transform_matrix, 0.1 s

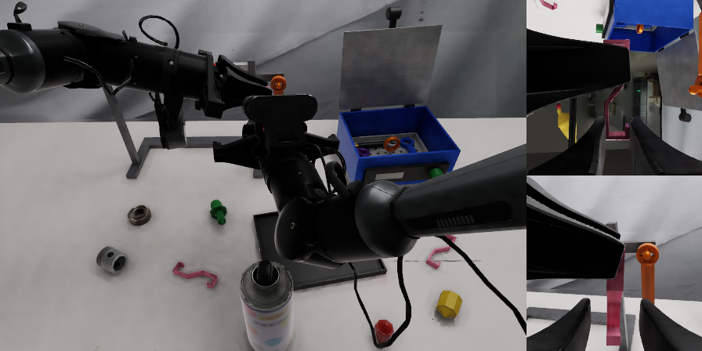R 444 2 190, 97 20 -11, 19 -97 -11, 34. L 450 12 237, 18 -91 -37, 98 21 -4, 18. Camera 16 -12 480, 73 4 -68, 1 -100 -5
right matrix: 0.126 0.191 0.974 0.444 -0.091 -0.975 0.203 0.002 0.988 -0.114 -0.105 0.190; gripper: 0.034
left matrix: -0.118 0.976 0.184 0.450 0.355 0.215 -0.910 0.012 -0.928 -0.042 -0.371 0.237; gripper: 0.018

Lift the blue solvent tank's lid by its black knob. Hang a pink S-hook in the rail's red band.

right matrix: 0.133 0.197 0.971 0.450 -0.090 -0.974 0.210 0.003 0.987 -0.115 -0.112 0.190; gripper: 0.033
left matrix: -0.116 0.976 0.185 0.450 0.354 0.215 -0.910 0.012 -0.928 -0.040 -0.371 0.237; gripper: 0.004
